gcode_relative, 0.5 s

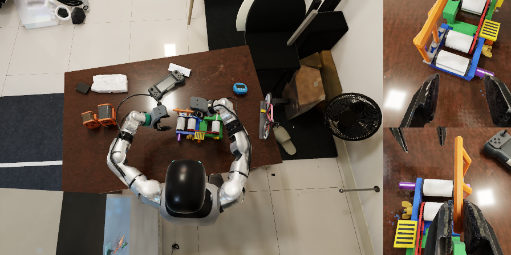R 378 -4 155, 8 77 -64, 100 -9 2, 10. L 334 112 132, 13 -76 -63, -99 -17 0, 56. Camera 1 -12 1078, 31 2 -95, 1 -100 -1

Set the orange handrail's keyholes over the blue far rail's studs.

T1 G91 G1 X-0.5 Y-7.0 Z-1.2 A0.0 B0.0 C0.0 S0.0
T2 G91 G1 X0.0 Y0.0 Z0.0 A0.0 B0.0 C0.0 S54.9
